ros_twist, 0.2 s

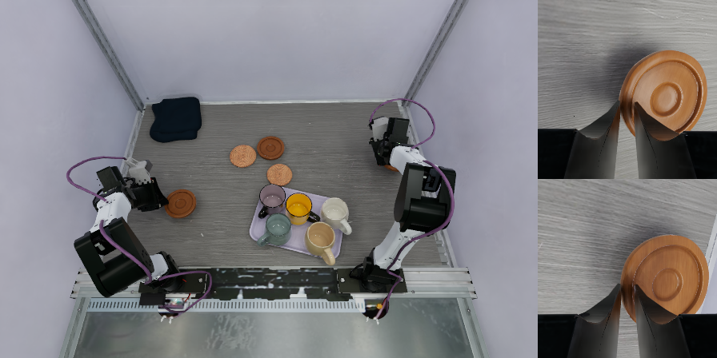R 420 -402 67, 62 -12 -77, 18 -94 29, 12. L 252 364 69, 59 -26 -77, -2 -95 31, 15. Camera -172 -19 962, 49 3 -87, 0 -100 -3

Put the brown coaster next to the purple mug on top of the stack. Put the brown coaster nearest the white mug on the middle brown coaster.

right_twist: {linear: {x: 0.000, y: -0.001, z: -0.004}, angular: {x: 0.00, y: 0.00, z: 0.00}}
right_gripper: {position: 0.000}
left_twist: {linear: {x: 0.000, y: 0.000, z: 0.000}, angular: {x: 0.00, y: 0.00, z: 0.00}}
left_gripper: {position: 0.000}
